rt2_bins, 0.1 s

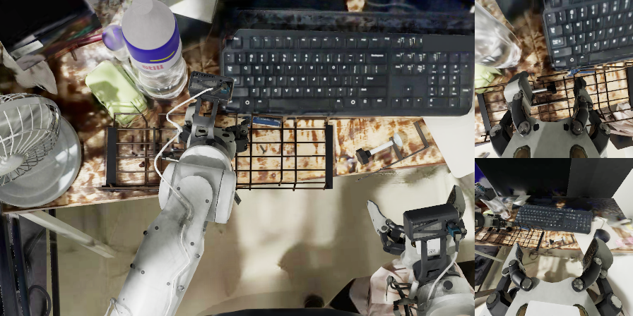R 354 -249 203, 95 13 -28, 14 -99 1, 120. L 513 34 56, 64 -13 -76, -20 -98 0, 79. Camera 188 15 1287, 20 -1 -98, -4 -100 0

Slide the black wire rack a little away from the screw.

0 128 128 128 128 128 128 0 132 127 125 128 127 128 89
